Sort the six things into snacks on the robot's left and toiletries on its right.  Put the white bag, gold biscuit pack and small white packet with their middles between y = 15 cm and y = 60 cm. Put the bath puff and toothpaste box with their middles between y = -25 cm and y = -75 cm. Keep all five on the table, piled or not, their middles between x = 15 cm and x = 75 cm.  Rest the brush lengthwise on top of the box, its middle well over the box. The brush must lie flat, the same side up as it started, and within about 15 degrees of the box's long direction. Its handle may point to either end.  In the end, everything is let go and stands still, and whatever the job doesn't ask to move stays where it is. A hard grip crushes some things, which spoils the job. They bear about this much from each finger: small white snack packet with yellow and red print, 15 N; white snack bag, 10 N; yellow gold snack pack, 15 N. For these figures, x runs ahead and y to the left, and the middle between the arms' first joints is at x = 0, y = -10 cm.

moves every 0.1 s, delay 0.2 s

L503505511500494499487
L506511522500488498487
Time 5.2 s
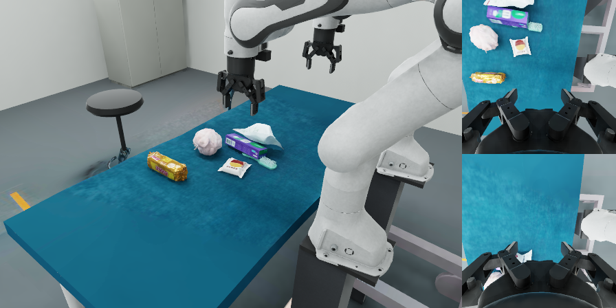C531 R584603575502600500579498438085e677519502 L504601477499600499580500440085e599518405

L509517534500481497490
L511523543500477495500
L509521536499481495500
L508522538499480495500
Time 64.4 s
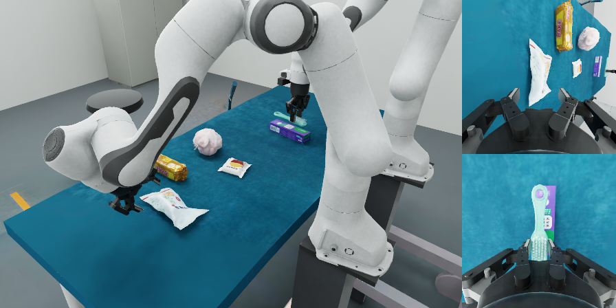C531 R566654575498600500572501569034e637510531 L442646439535578551554438557076e517529427

R502518507
R502518506
R502516506
R502515506
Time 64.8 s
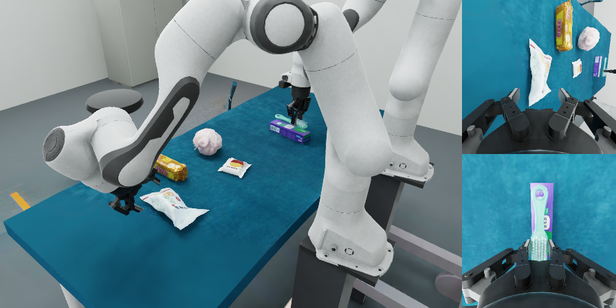C531 R567657575498600500572501569034e634511533 L442646439535578551554438557076e517529427

R502514506
R501514506
R501512506
R501510505
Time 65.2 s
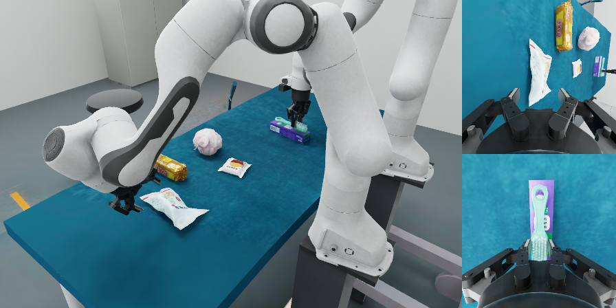C531 R567661575498600500572501569034e632512535 L442646439535578551554438557076e517529427

R501507505
R500505506
R500504506
R500504506
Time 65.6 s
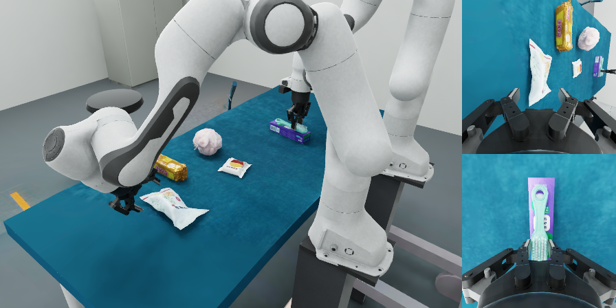C531 R567662575499600500572501569034e630512536 L442646439535578551554438557076e517529427

R500504505
R499503504
R497502502
R497501500
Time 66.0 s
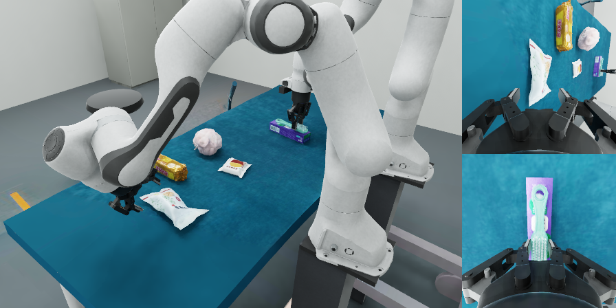C531 R568662577499600500572500570034e630512536 L442646439535578551554438557076e517529427

R497500499
R498499499
R500499499
hold
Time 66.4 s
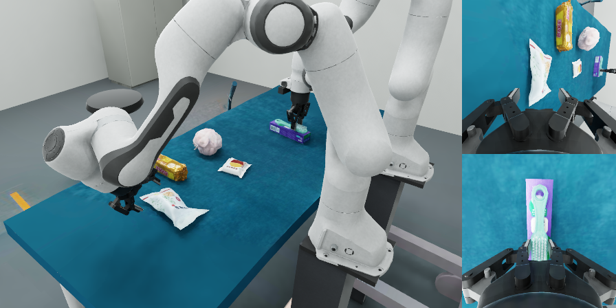C531 R567663577499600500571500570034e629513537 L442646439535578551554438557076e517529427

hold
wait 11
R501499499500500500526
R501499499500500500526
R500499499500500500526
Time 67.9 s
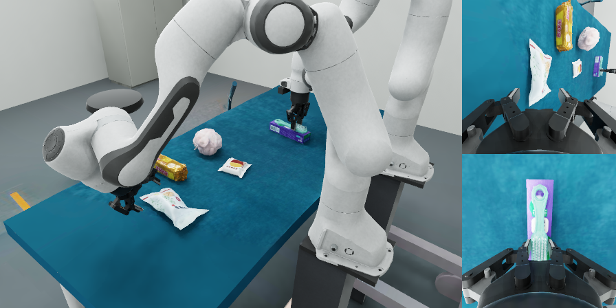C531 R567663577499600500571500570038e629513537 L442646439535578551554438557076e517529427

R500499499500500500517
R500499499500500500508
hold
hold
